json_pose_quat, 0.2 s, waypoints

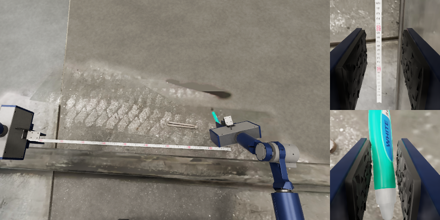R 574 -230 120, 50 12 -86, 24 -97 1, 16. L 480 465 215, 8 1 -100, -100 1 -8, 23. Camera 343 -1 910, 35 1 -94, 2 -100 0
{"right": {"position": [0.574, -0.230, 0.120], "rotation": [0.028, -0.957, -0.119, -0.263], "gripper": 0.016}, "left": {"position": [0.480, 0.465, 0.215], "rotation": [0.031, -0.702, 0.711, -0.025], "gripper": 0.023}}

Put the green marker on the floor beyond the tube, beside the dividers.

{"right": {"position": [0.575, -0.248, 0.084], "rotation": [0.025, -0.948, -0.093, -0.304], "gripper": 0.000}, "left": {"gripper": 0.022}}
